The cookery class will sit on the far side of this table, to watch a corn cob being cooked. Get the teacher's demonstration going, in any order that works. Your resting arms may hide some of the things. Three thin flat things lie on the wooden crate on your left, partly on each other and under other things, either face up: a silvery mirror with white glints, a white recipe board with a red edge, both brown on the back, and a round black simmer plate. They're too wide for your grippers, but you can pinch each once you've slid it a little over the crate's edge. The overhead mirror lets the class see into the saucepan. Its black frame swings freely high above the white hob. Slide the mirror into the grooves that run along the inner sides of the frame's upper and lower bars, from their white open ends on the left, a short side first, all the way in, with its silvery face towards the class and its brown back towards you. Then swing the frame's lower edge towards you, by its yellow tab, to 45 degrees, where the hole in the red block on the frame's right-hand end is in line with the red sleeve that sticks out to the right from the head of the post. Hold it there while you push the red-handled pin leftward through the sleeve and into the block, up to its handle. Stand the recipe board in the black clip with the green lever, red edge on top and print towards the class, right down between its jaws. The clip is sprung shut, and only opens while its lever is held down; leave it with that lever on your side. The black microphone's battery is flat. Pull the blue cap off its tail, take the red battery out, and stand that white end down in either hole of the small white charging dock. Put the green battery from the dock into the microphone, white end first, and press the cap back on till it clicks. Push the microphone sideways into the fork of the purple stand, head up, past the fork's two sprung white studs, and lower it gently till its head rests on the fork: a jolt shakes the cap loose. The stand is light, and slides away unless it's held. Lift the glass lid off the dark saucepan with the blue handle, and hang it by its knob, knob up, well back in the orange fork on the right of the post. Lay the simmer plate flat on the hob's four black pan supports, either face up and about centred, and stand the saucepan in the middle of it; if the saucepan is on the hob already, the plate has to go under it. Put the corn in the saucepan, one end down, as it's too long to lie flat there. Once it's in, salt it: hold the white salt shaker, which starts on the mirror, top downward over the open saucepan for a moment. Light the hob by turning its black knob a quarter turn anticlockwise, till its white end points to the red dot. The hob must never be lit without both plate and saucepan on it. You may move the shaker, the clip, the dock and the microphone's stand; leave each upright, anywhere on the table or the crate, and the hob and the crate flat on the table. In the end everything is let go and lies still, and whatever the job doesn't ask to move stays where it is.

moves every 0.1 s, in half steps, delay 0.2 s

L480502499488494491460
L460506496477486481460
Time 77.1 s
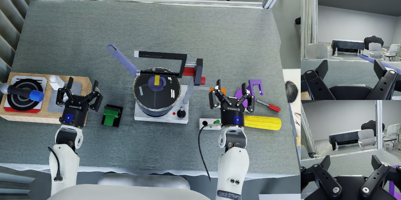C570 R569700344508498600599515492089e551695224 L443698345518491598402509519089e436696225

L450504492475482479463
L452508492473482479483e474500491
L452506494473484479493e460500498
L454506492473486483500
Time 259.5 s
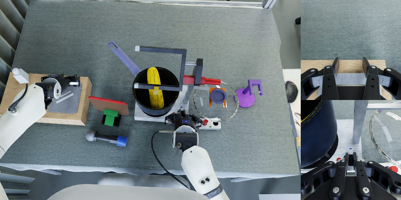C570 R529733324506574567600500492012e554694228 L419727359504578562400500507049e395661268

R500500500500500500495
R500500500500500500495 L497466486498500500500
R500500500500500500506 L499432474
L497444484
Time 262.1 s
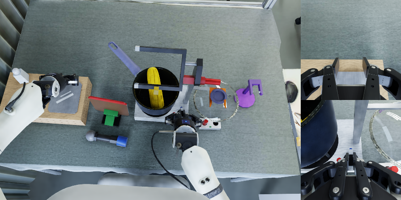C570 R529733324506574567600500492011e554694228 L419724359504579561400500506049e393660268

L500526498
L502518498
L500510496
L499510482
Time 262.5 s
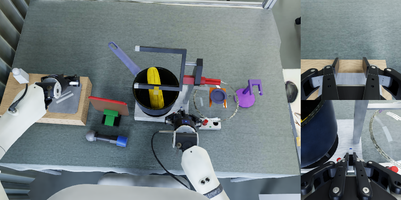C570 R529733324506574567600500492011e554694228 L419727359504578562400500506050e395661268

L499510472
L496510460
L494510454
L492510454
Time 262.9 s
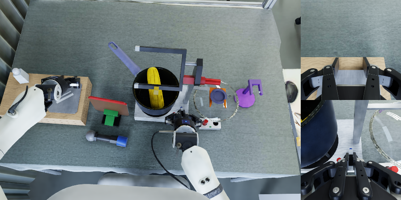C570 R529733324506574567600500492011e554694228 L420727357504578562400500507050e393662266

L492510460496498500500
L492510466
L495510478
L495510480498498500500
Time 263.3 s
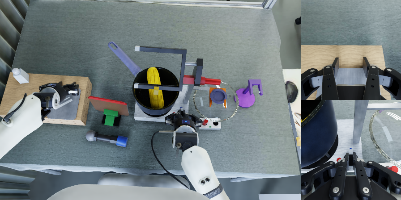C570 R529733324506574567600500492011e554694228 L419727350504578562400500506050e389662262

L495510478
L495510476
L495510476496498500500
L495510476
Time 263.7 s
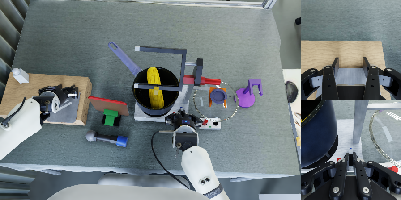C570 R529733324506574567600500492011e554694228 L419727347503578563400500506050e387662260

L495510480
L495510486
L496508490
L496508490
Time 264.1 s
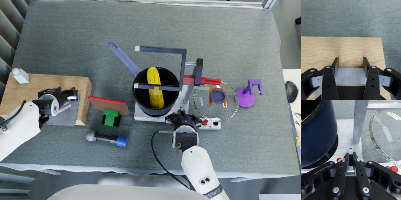C570 R529733324506574567600500492011e554694228 L418727345503578563400500505050e386662258

L496510490
L496508492
L496508492
L496508492
L496508492
L498508492
L498508492
L498508492
L498508492
L498508494
L498508494
R500500500496486496500 L498484494
R498500498492470492500 L496462496496498500500
R498500498492464492500 L498458502500496496495
R498500498492464492500 L500464508504494492495
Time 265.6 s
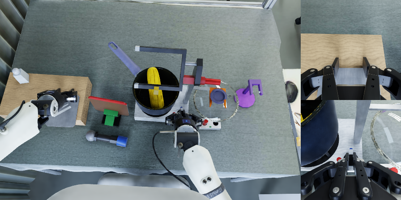C570 R529733324502576565600498499012e556693229 L418727343503580560400500504050e385661258

R498500498492464490500 L500480496499490484492
R498500500494464490500 L499490488497486478492
R498500500494464492500 L497492484499480474492
R498500500494462492500 L497494480499478470492
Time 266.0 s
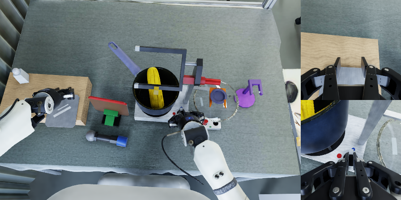C570 R529733324491579560597493524012e565690233 L418722342506580559400509498042e383660256

R498500500496462490500 L497496478497478470492
R498500498498464490500 L495494478497478470492
R498500498500464492500 L497492476499480470494
R498500498500462494500 L495494474499480470500
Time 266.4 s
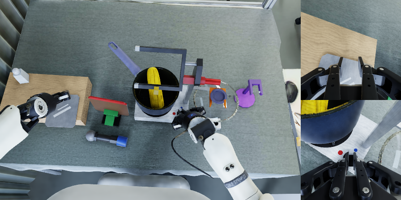C570 R529733324480582553586489549012e571686237 L418721337515580558406530483031e381662249

R498500498502462494500 L495496472501480468500
R498500498504462494506 L495496470503480468500
R498502498504462494500 L494496466507482468500
R498502498504462496500 L494496464509484468500
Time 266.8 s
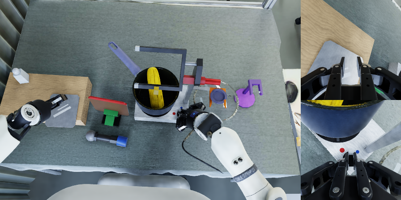C570 R529733324471583547569485570013e577682241 L418720332525576560419550469027e379665240

R498502498506464496500 L492498458509484468500e489502434
R498502498508464496500 L492496458513484469500e491500432
R498502496508464498500 L490496456515486471500
R498502496508464500500e527462529 L492496452517486469500
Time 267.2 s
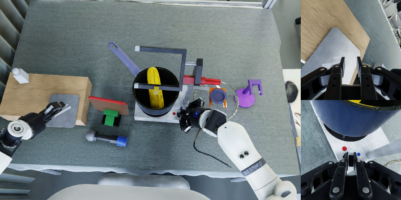C570 R528733324461582542548479585014e582677245 L418719324535565568438570465027e378667227

R500504496508464500500e530456533 L492498452517486469500
R500504496510462498500 L492500450519486471500
R500504496510464498506 L490500452521488471500
R500504496510464500500 L490504452519488471500
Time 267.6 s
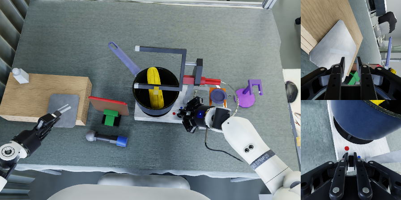C570 R528733324451579536524473593014e586671250 L417718315541547578459586470027e378668213

R500504498504480500500e511468526 L488506456519488471500
R502506498e511470522 L490508458521490471500
R502506498 L490518466523494473500
R502506498 L491528472523496475500
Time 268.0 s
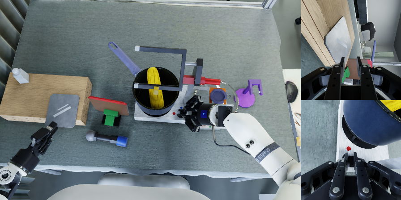C570 R528733323444577530507468595015e588666254 L415718306543525587480596482027e383672202

R502506498 L495518488513496485500
R502506498e507478516 L500516504512498491500
R502506498e509472520 L500514510514500491500e547540518
R502506498 L500514510508500494500e547536512
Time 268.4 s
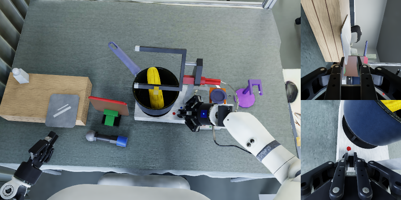C570 R528733323444577530507468595015e589664255 L414723300544508590495600494027e391678200

R502506498 L501504516506496496500
R502506498 L501502520
R502506498e503482512 L505502520
R502506498e505480514 L505502518e527520515
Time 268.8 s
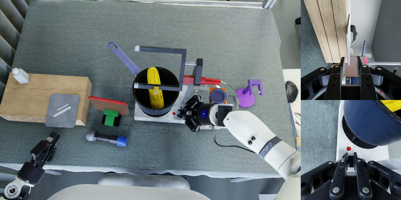C570 R528733323444577530506468595015e590660258 L415726301544503590498600498027e398683202

R502506498 L507502518504500500500e533522513
R502506498 L503502518
R502506498 L503500516
R502506498 L501496512
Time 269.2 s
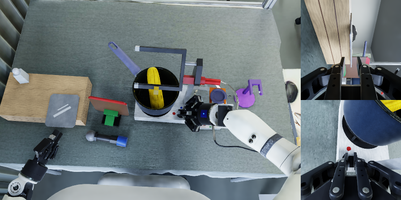C570 R528733323444577530506468595015e590658260 L416728303544502590499600498027e402686204

R502506498e500490508 L500494508e510508506
R502506498e500490508 L500496506e510506504
R502506498 L498496506
R502506498 L498494506
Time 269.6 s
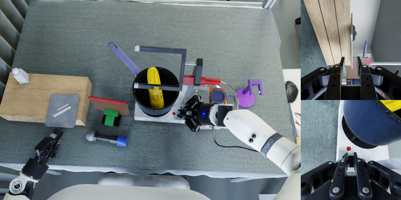C570 R528733323444577530507469595015e590657260 L416728304544502590499600499027e403687205

R502506498 L498494506
R502506498 L498496504
R502506498 L498498502
R502506498
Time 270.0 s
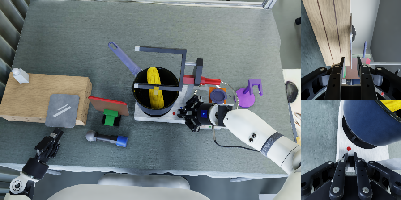C570 R528733323444577530506468595015e590656260 L416728305544501590499600499027e404687205

R502506498
R502506498
R502506498
R502506498
R502506498500500498514 L507500514502500498500
R502506498500500498506 L515500527
R502506496 L522498533
R502508494 L519500531
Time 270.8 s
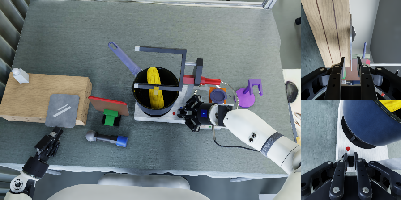C570 R528732324444577530507468594020e591656261 L417728307543500590499600500027e404688207

R509486488e516476501 L511500518500502498473e521512515
R519466481e532462493 L506500506500502498473e522510505
R527450477 L500500502500500500486
R523450467 L500500500500500500495
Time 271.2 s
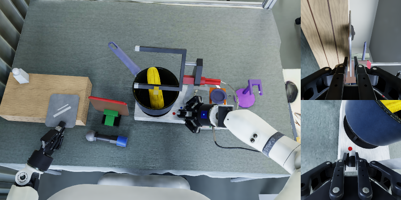C570 R528731322445578529506469595021e592654260 L420727311544500590500600501010e407690210

R524454459502502500500 L500500500500500500495
R526456455502506502500 L500502500500500500495
R537462468498516504539
R544468488496522504539 Le516506499
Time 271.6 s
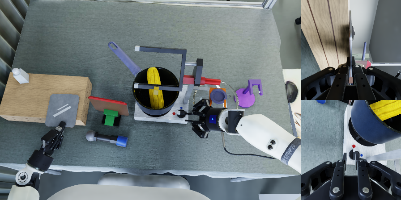C570 R533722315445578530507468595021e600647254 L420728311544499590500600501005e408690210

R552470510496530506527 Le520508497
R557472519496536508508
R561474525496538506500
R559474525494538506500
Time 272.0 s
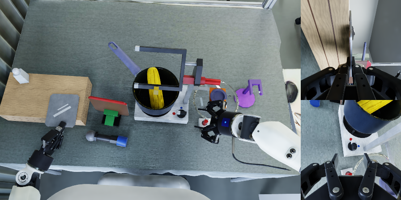C570 R542715314448577538525471592058e607642247 L420728312544499590500600501005e410691211

R557474525496538508500
R559476525496536508500
R559480523494536506500
R561482525496538506500 Le518506499
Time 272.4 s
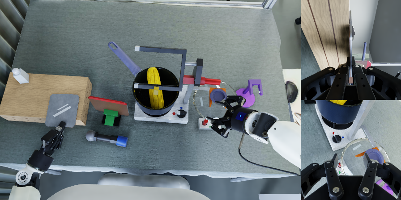C570 R554710319456575549551477583059e610639242 L420728312544499590500600501005e411691211

R559484525496538506500 Le518506499
R561488525494538506500
R559488525496538508500
R559492525496538508500
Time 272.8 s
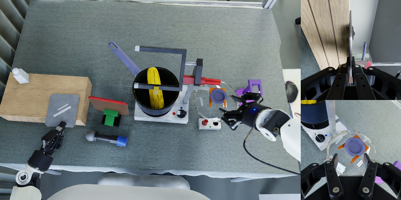C570 R566706324466575556573483566059e611637240 L420728312544499590500600501005e412692211

R559496523494538506500
R559496525496538506500
R557498525496536508500
R555502526494536508500 Le516506499
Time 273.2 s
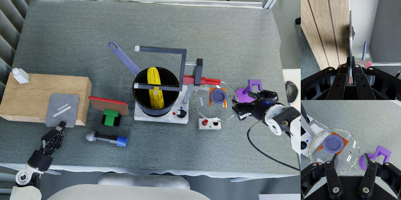C570 R578705329479576562589489544059e611636239 L420728312544499590500600501005e413692211

R555502526496538506500 Le516506501
R555500528496536508500
R531498517498520506500
R525502519498518502500
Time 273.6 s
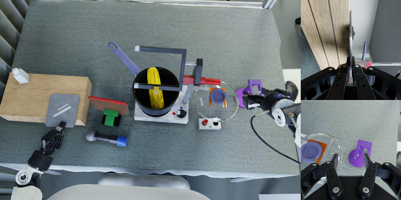C570 R590706334492577563598495519059e611638241 L420728312544499590500600501005e414693211

R527508523498520504500
R521504521500516504500e490520510
R511508518500508502500
R503520514
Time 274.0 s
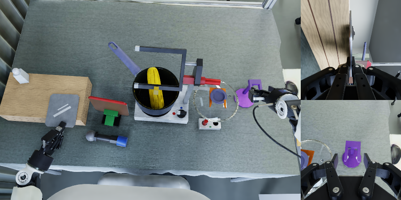C570 R597707338498578562600498505059e609640243 L420728311544499590500600501005e415693211

R501518514 Le514504501
R501514512 Le516504501
R500510510500502500500
R499508512
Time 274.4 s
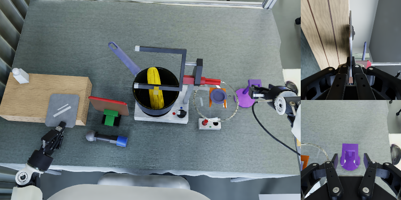C570 R598710340499579562600499502059e607643245 L420728311544499590500600501005e416693211

R501508512
R501508512
R500504508
R498500504
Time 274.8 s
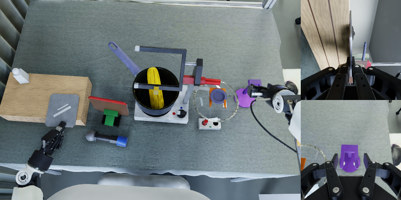C570 R598712342500579561600499501059e606644247 L420728312544499590500600501005e416693211

hold
hold
R497512514502502502500 L500484494
R495524524 L500468490
R491532528500502500500 L502468492500500506495
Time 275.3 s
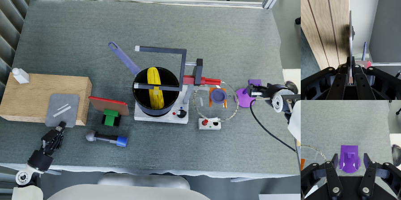C570 R598713343500579562600499501059e605645249 L420727311544500590500600501005e417693211

R493532530 L504476498500498510495
R493518520502502500460 L508476508505498522495
R496504508502502500460 L513472513505498530495
R500498500500500500460 L519468517506500534495
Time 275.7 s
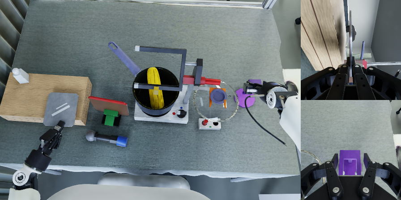C570 R597719348501579562600499499053e600649253 L420722311544503590493600500005e416693206

R500498500500500502460 L521466517508500536495
R500498500500500502460 L521466519508498536495
R502498500500500500460 L521466519506498536495
L521466519506500536495
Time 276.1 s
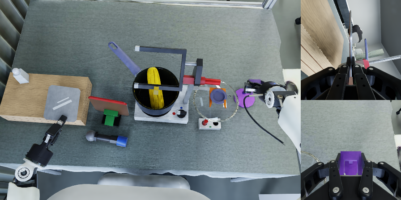C570 R597719349501578562600500499045e600650254 L424717315541511591468595504005e417692204

L521464521508500536495
L521464521508498536495
L521462523508498536495
L523462523510500536495
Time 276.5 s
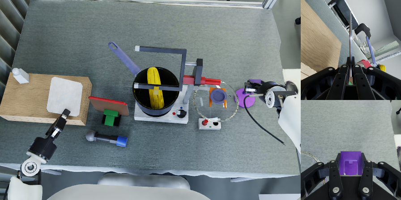C570 R597719349501579562600500499045e600650254 L427711319536519591443582506005e417692204

L523462523512500536495
L521462521512498536495
L521462521514498535495e489500515
L521464519516498535495e489500515
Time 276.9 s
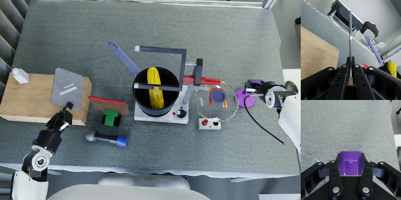C570 R597719349501579562600500499045e600650254 L431705323529523593423563508005e418693206

L521466517516498535495
L521466517517498531495
L521466517519498531495
L519470515521496531495
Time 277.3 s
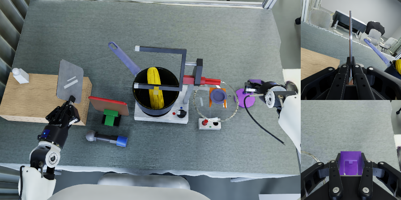C570 R597719349501579562600500499045e600650254 L434699327520520596409539511005e417693208

L519470515523498529495
L519474513523498527495
L517474511525498527495
L519476511525498527495
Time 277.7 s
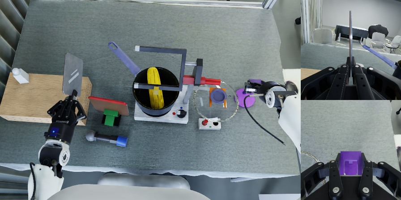C570 R597719349501578562600500499045e600650254 L437694330514509599402515512005e418694211

L517476511525496529495
L517474511525496529495
L517476511525498527495
L517476511525498527495
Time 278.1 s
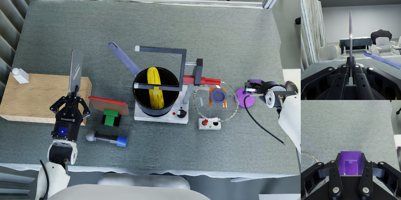C570 R597719349501578562600500499045e600650254 L439689332511494599401491510005e419694213

L517476511525498527495
L517474511525498527495e489498529
L517476511525498529495e487498531
L517476511525500529495
